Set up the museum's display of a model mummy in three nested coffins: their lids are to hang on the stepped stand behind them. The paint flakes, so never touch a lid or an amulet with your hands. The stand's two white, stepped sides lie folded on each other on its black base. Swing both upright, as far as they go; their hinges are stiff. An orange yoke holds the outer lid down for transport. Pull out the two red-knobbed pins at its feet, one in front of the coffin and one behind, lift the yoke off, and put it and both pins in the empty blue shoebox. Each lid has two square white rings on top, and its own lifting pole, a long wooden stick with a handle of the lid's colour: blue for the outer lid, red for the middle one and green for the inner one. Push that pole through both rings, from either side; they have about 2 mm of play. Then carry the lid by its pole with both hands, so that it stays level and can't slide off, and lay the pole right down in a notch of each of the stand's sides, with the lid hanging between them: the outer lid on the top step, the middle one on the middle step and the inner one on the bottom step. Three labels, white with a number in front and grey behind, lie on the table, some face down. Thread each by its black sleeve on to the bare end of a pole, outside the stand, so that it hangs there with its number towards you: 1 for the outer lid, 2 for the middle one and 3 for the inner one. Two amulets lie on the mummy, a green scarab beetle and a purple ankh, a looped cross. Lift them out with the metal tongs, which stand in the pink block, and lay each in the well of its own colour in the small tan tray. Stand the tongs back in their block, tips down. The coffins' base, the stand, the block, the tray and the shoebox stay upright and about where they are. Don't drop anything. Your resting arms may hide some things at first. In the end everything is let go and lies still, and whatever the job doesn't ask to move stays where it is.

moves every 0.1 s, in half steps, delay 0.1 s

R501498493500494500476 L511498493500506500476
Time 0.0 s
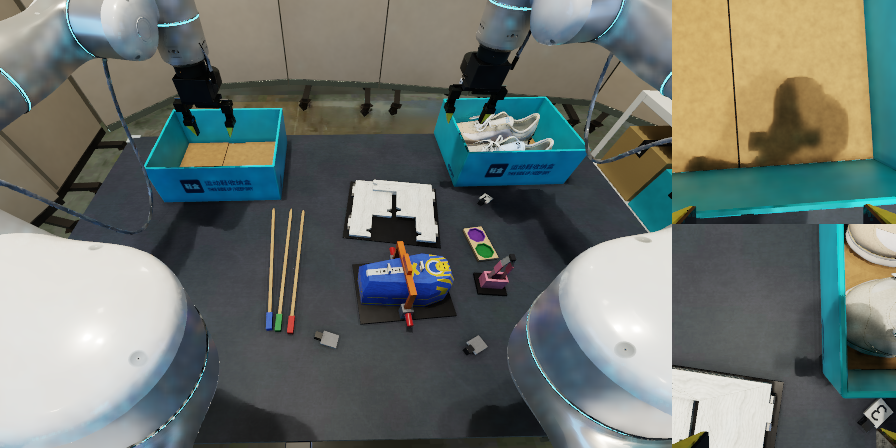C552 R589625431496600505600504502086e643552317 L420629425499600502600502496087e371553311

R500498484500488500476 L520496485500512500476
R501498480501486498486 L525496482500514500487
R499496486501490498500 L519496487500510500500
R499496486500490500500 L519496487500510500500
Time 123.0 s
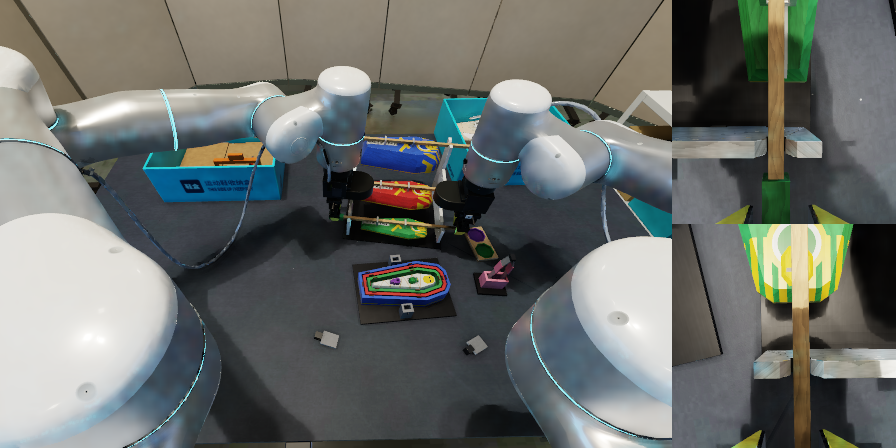C552 R585667375499600499513502599029e656558279 L500666387499600499487499401030e391561339

R525414454503432500521 L426418454503494497500
R531424437501426498511 L398428439500494500500
R528430438501426498500 L397430436500494500500
R527442436503426500500 L397432433500494500500
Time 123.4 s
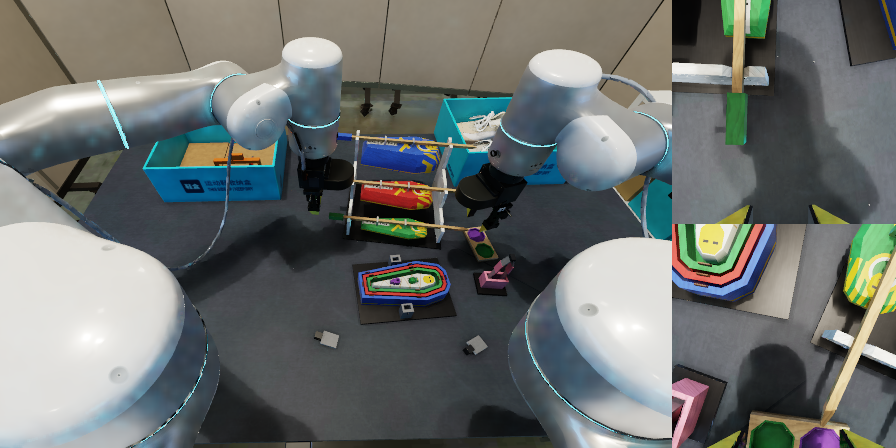C552 R590651366500600499464501593049e654549263 L485651379500600500490500400030e378556323

R528450438503426500500 L394432433503494500500
R528470435500426500500 L393432435503494500500
R528484438500426500500 L394434433502492501500
R528504435500428500500 L395434436502492501500
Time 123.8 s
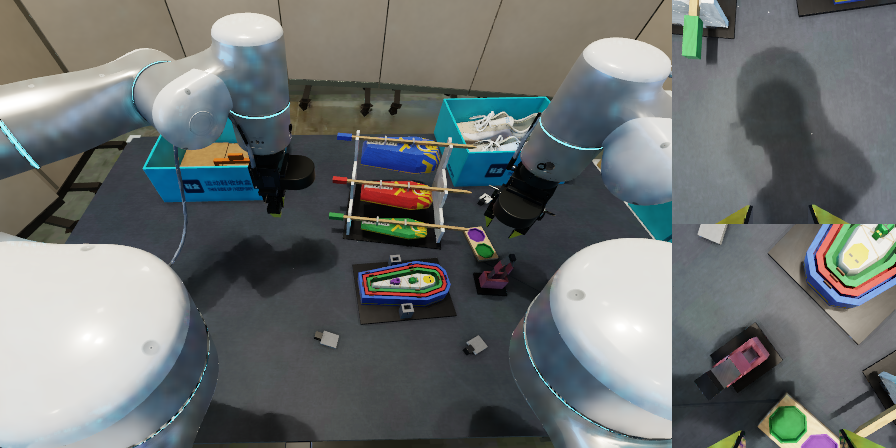C552 R596643355501600500418501557049e650547242 L464639366501600499494499400030e366550295

R528516435500428500500 L395434436502492501500
R519520446499446502500 L392434436502490501500
R512516461499464502500 L393434438502490501500e506496326
R504510480499482502500e485484480 L415446453503492500500e511502364
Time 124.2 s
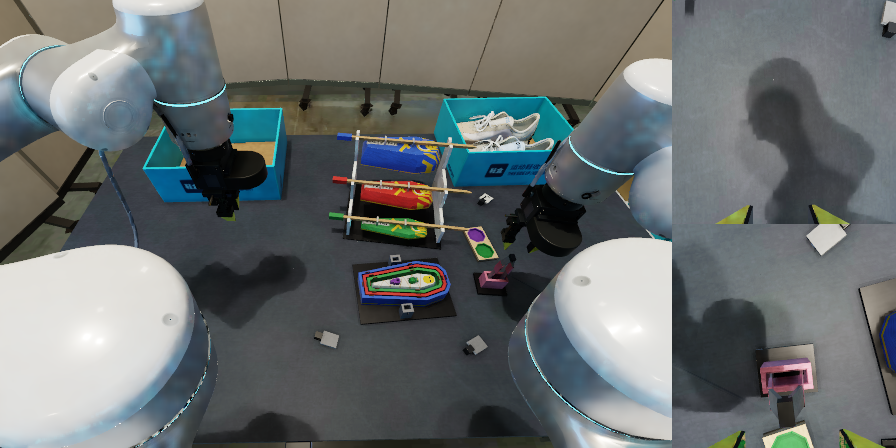C552 R601645344501600500401501513049e645550226 L443626354500600499498499400030e362547264

R499504492e490474497 L440460469503494500500
R501502496 L471480481
L491492492
L501498496
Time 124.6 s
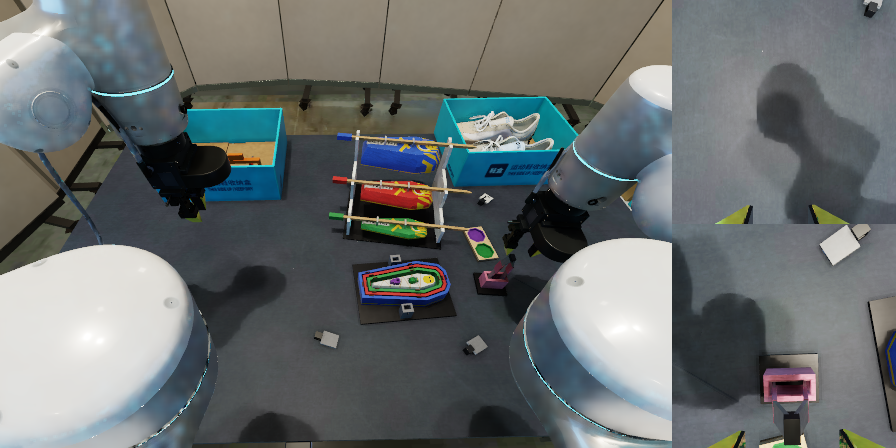C552 R602646342500600500400500509049e644548224 L433620348501600500501500400030e364547246

hold
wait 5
R501514498
R503526497
R501548496
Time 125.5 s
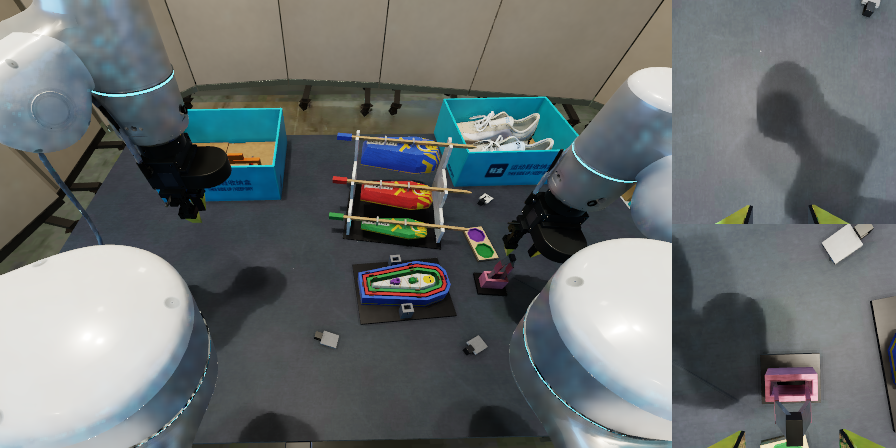C552 R602647342500600500400500509049e644548225 L433620348500600500501500400030e364546246

R500562497e512508520
R497570497e515506528
R501572493
R499558494
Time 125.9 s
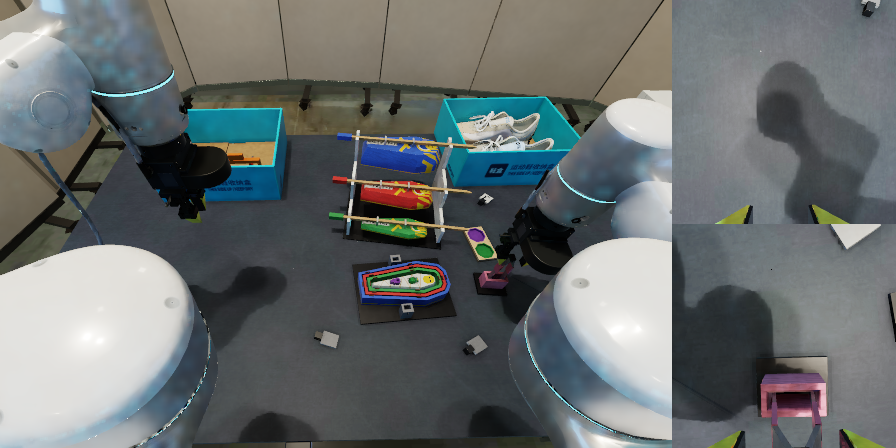C552 R602659343501600501400501508049e646550228 L433620348500600500501500400030e364546246

R498542496
R498520499e504490514
R498508499e501484511
R503502497498498499475
